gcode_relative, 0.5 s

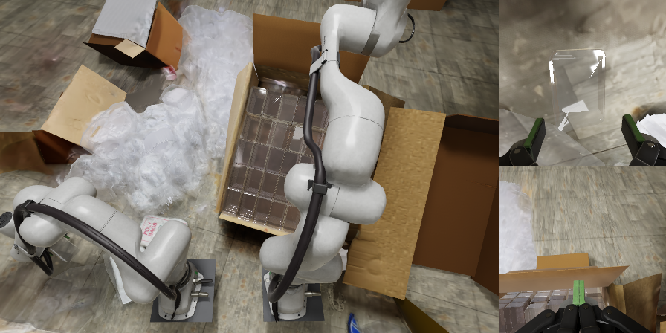R 654 -420 919, 73 -19 -66, -27 -96 -2, 0. L 163 852 84, -1 -3 -100, 86 -52 1, 91. Camera -196 -41 1380, 54 -2 -84, 0 -100 2

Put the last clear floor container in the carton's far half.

T2 G91 G1 X-0.1 Y0.0 Z-40.6 A0.2 B-0.1 C0.0 S90.5
